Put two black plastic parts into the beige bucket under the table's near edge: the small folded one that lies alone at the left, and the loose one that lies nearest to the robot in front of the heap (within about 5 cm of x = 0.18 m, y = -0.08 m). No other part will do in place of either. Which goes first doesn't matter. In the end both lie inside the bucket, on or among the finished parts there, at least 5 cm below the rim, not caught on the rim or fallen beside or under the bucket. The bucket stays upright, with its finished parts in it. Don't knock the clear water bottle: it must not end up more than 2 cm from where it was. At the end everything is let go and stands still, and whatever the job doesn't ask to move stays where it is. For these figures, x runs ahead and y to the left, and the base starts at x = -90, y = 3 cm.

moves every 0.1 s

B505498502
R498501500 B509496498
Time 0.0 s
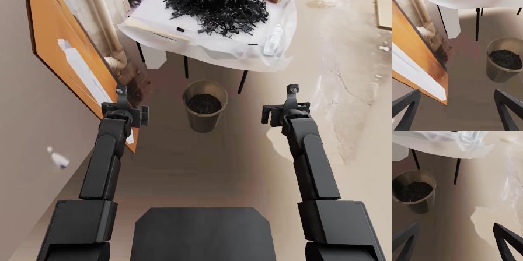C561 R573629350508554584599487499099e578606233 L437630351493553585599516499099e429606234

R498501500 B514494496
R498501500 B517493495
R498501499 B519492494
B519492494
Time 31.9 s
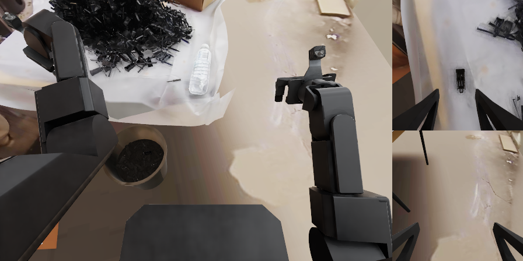C561 R572599350508554584599488499099e581604239 L384596366445580525540499592048e431582287

L501504510499499498500
L500503509
L501502507
L502503504
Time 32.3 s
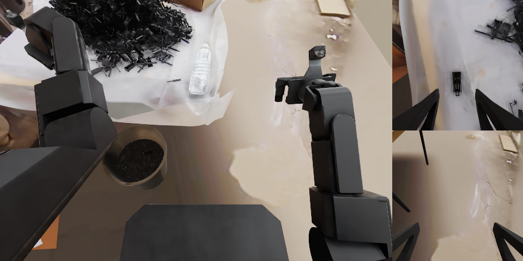C561 R572599350508554584599488499099e581604239 L383596368445580524539500592048e431580289

L502503502
L502502502
L501502503
L501501502
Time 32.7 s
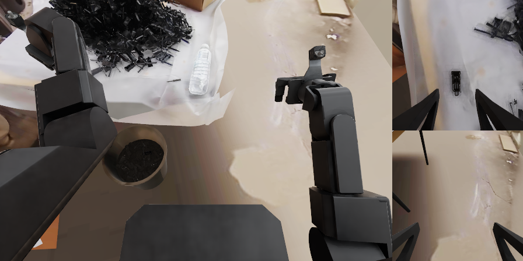C561 R572599350508554584599488499099e581604239 L383596368446580524539500592048e431579289

hold
hold
hold
L498507501497499496495
L495513501495499491495
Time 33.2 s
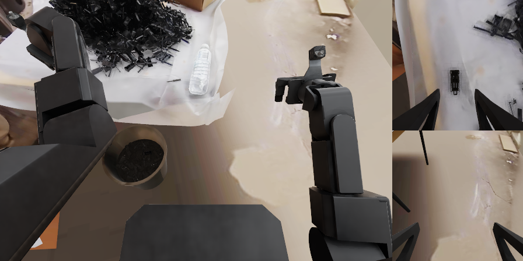C561 R572599350508554584599488499099e581604238 L384598369449583522539500592045e431578290

L493517501494499489495
L487517498494499490500
L488521499496499493500
L488522500498499498500
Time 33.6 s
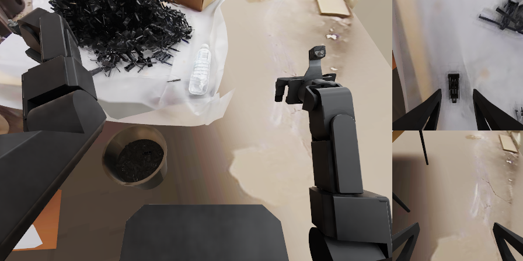C561 R572599350508554584599488499099e581604239 L381604370458589518538499592042e427573293

L492521500
L494518499
L494510499
L494506499
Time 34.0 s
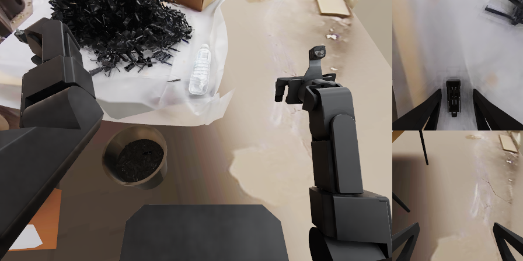C561 R572599350508554584599488499099e581604239 L379609371459590517538500592042e427572294

L495504499
L496504499
L496504498499500500495
L497504498499500500495
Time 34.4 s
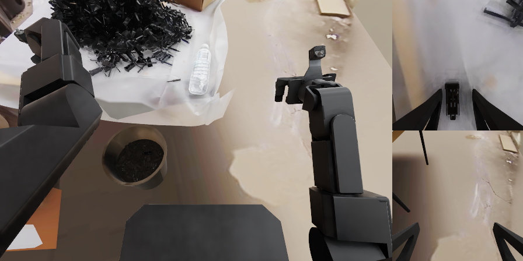C561 R572599350508554584599488499099e581604238 L379609371459590517538500592039e426572294

L497504497499500500490
L496504497499500500490
L496504496499500500490
L497504496499500500490
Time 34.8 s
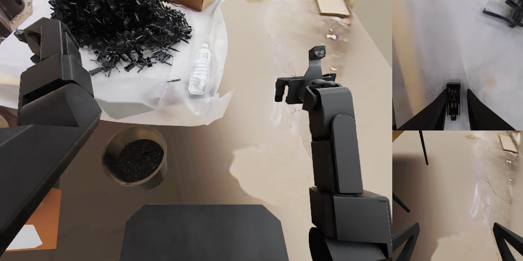C561 R572599350508554584599488499099e581604239 L378609371459590517538500592024e426571294

L497504497499500500490
L499502499500500500490
L501503500500500500491
L502502500500500500492
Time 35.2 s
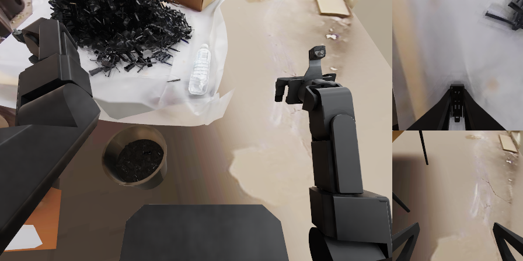C561 R572599350508554584599488499099e581604239 L378609371459589517538500592016e426571294

L502502500500500499495
L502502500500500500495
L502497499500500500505
L503492498
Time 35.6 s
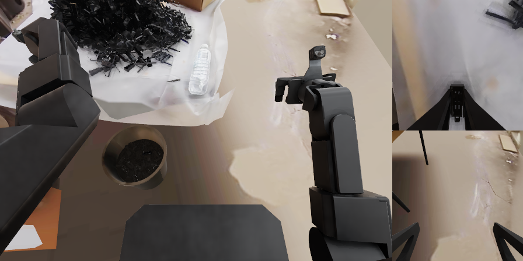C561 R572599350508554584599488499099e581604239 L378609371460590516538500593016e426572293

L504487489
L506484482
L510477481506506506500
L513470484511512508500
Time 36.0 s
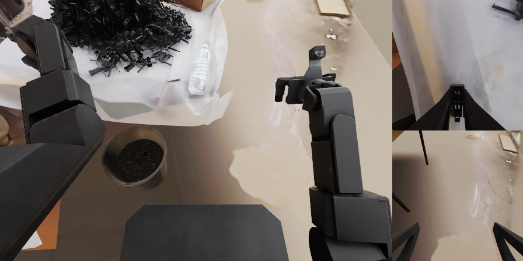C561 R572599350508554584599488499099e581604239 L381604364461590520543498590016e427579288

L507475490510507508500e512526479
L502484497506501504500e509510494
L504493503
L503494504
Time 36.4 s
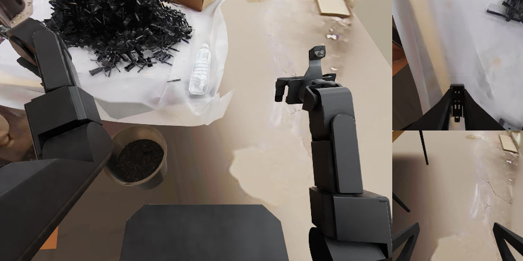C561 R572599350508554584599488499099e581604239 L382601361458587526546496589016e429585282

L502493503
L502493503
L501494503
L501496503
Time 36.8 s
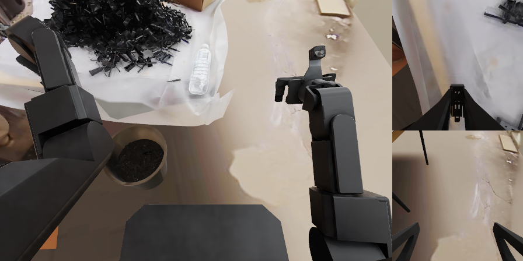C561 R572599350508554584599488499099e581604239 L382599362458587527546495589016e429585283

L501498501
hold
hold
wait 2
L507501489501503502500
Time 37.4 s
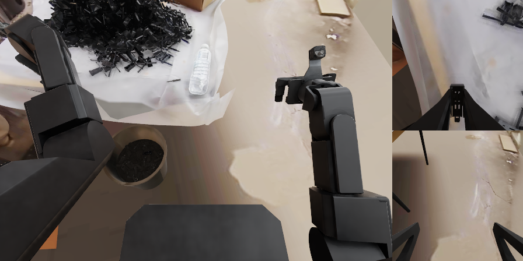C561 R572599350508554584599488499099e581604238 L383598362458586528547494588016e430586282

L514500478503505503500
L517504466505505503500
L520510462504506503500
L520504465505507503500e522529463
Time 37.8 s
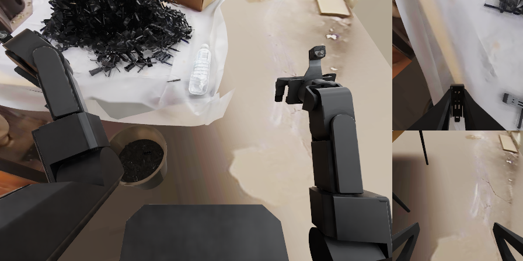C561 R572599350508554584599488499099e581604238 L389598351457582537554491584016e434595271

L521499467506507503500e525525465
L521501465507504501500
L516503463505505503500
L516506463505506503500
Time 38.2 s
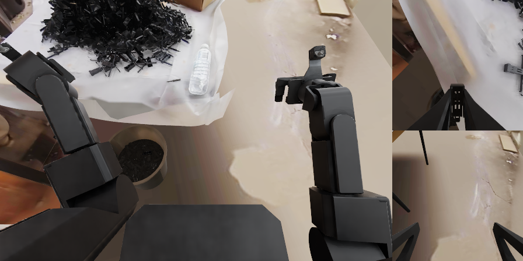C561 R572599350508554584599488499099e581604238 L397597339458578547561486578016e442603257

L519506464506506504500
L521508465505507503500
L522514467505508503500
L521517469506508504500
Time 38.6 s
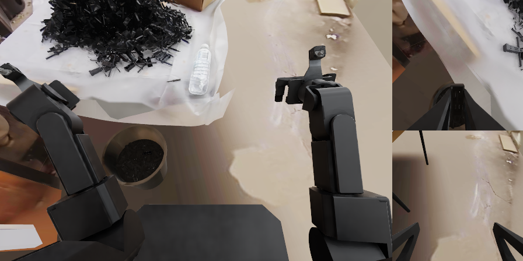C561 R572599350508554584599488499099e581604238 L403599328458570558569482571016e446608239

L523522469505509503500
L522528472499509501500
L519532475493509500500
L518531481493510500500e484498464
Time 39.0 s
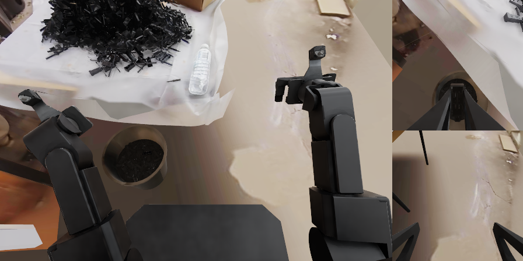C561 R572599350508554584599488499099e581604238 L411608319464570562576484562016e448609222

L516536484493510500500e480497467
L511540485491510502500
L509542488491509500500
L512547491491509499500
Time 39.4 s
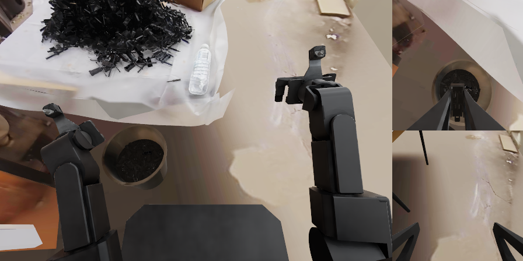C561 R572599350508554584599488499099e581604238 L416619315471573562584488554016e444608214

L508549491490508500500
L507549491490508499500e484497488
L507549492491508500500e483497490
L506550490490508501500
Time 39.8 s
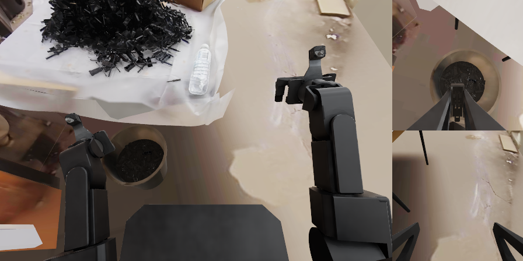C561 R572599350508554584599488499099e581604238 L418633315476577559589493546016e440607211

L508551489490508499500
L508550490490508499500
L505551488490507500500
L505550489491507500500
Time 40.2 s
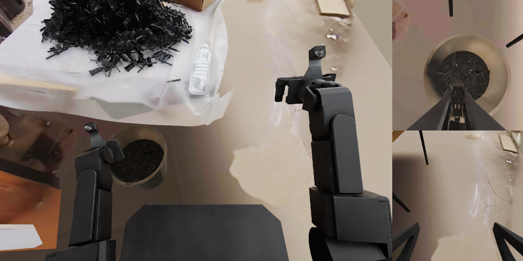C561 R572599350508554584599488499099e581604238 L421648315481582554593496537016e438607211

L506549491490508499500
L504548494490508499500
L502546497492507500500
L501543504493505500500
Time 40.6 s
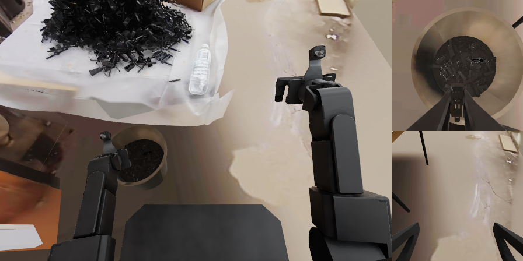C561 R572599350508554584599488499099e581604238 L423664313486587548596499528016e434607214

L501543505493504499500
L500544505493503499500
L497544505493501499500
L496544506493500499500
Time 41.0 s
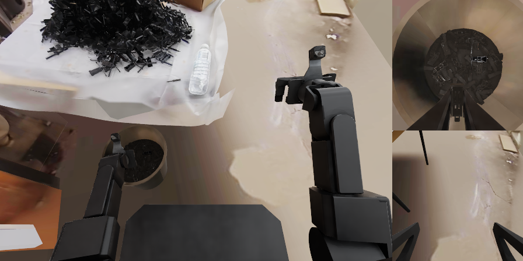C561 R572599350508554584599488499099e581604238 L424678318489589544597500525016e433607225

L496542507493500499500
L494542507493500499500
L493542507493500499500
L492542506493500499500
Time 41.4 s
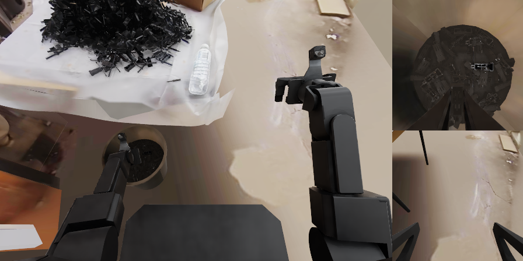C561 R572599350508554584599488499099e581604239 L424692325490591540597500525016e432605240

L492540505494500499500
L492538502494499500500
L492531494494499500500
L493525489494500500500
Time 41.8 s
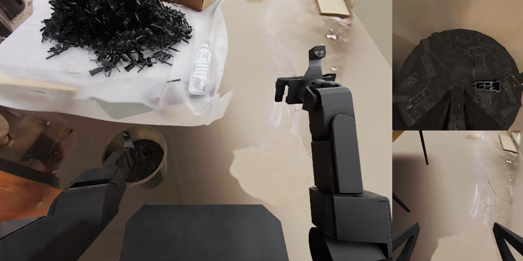C561 R572599350508554584599488499099e581604239 L424701331491591541597499525016e431599260

L491518484494500501518
L491512482493499501518
L491507486496500501513
L492506488
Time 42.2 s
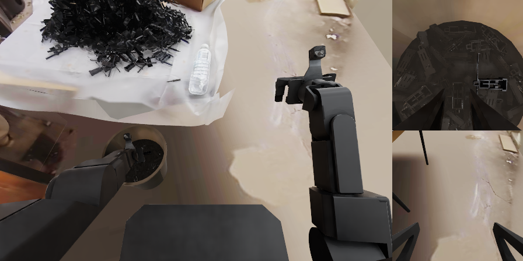C561 R572599350508554584599488499099e581604239 L424704329491592537597499525032e430595268

L492504491
L491504491
L493503494
L496496490500500501500
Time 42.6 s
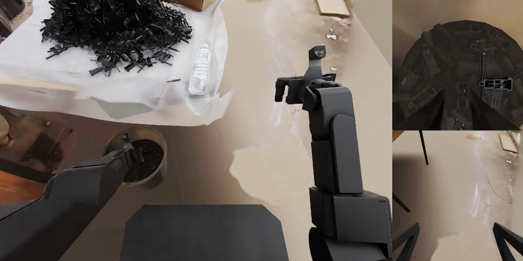C561 R572599350508554584599488499099e581604239 L422704328491593535597501525032e429596265

L500490490
L504479488506500501500
L508459490509499500500
L513441494511499499500
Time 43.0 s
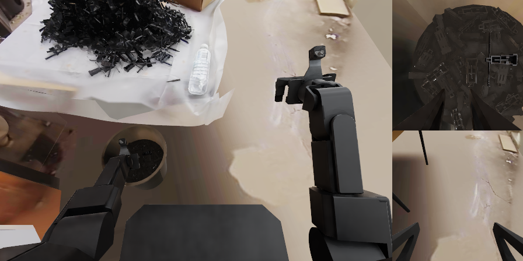C561 R572599350508554584599488499099e581604239 L421697320489593535597503523032e430604242

L513431490512499500500
L512427482512499500500
L509448487509499500500
L506470497507499499500
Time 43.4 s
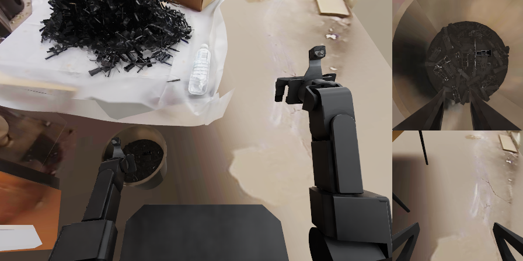C561 R572599350508554584599488499099e581604238 L423680314487590543597503523032e432607221

L504488504504499498500
L503496504
L503497503
L503498503
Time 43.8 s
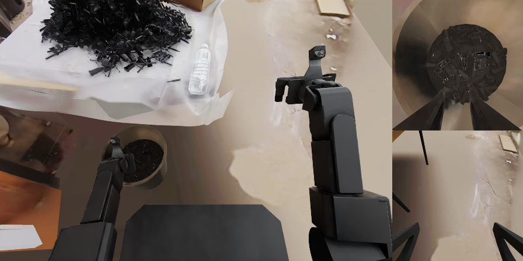C561 R572599350508554584599488499099e581604238 L423678314487589544597502524032e432607220

L503498503
L503499502
L503499501
hold
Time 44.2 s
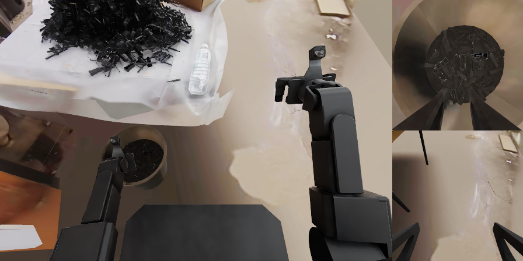C561 R572599350508554584599488499099e581604238 L424677314488588545597500524032e432607220

hold
hold
hold
hold
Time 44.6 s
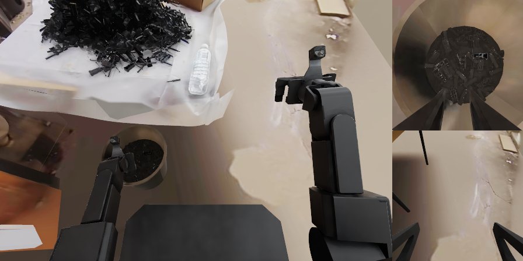C561 R572599350508554584599488499099e581604238 L424677314488588545597500525032e433607220

hold
hold
hold
hold
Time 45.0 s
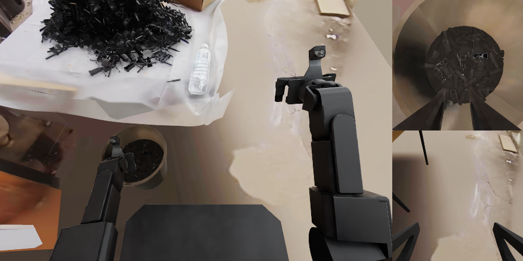C561 R572599350508554584599488499099e581604238 L424677314488588545597500525032e433607220

hold
hold
hold
hold
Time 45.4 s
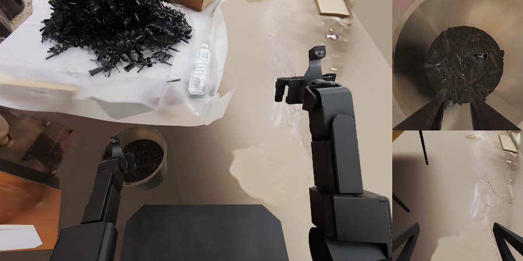C561 R572599350508554584599488499099e581604238 L424677314488588545597500525032e433607220

done
